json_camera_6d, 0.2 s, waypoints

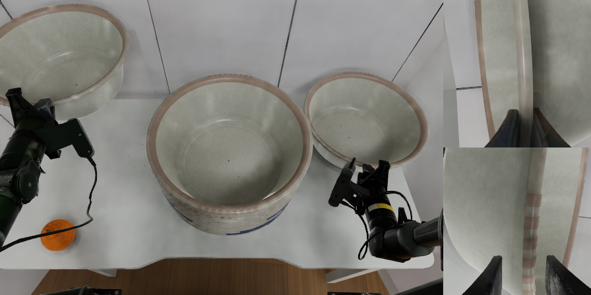R 378 63 738, 22 -55 81, 9 -81 -57, 24. L -371 -89 593, -21 -68 71, 6 71 70, 8. Camera 804, -1 -51 -86
{"right": {"position": [0.378, 0.063, 0.738], "rotation": [-0.971, -0.199, 0.131, 0.090, -0.814, -0.574], "gripper": 0.024}, "left": {"position": [-0.371, -0.089, 0.593], "rotation": [0.977, -0.184, 0.110, 0.055, 0.712, 0.700], "gripper": 0.008}}

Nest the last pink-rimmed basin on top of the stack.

{"right": {"position": [0.378, 0.063, 0.738], "rotation": [-0.971, -0.200, 0.134, 0.089, -0.814, -0.573], "gripper": 0.025}, "left": {"position": [-0.346, -0.101, 0.564], "rotation": [0.976, -0.187, 0.112, 0.057, 0.715, 0.697], "gripper": 0.000}}
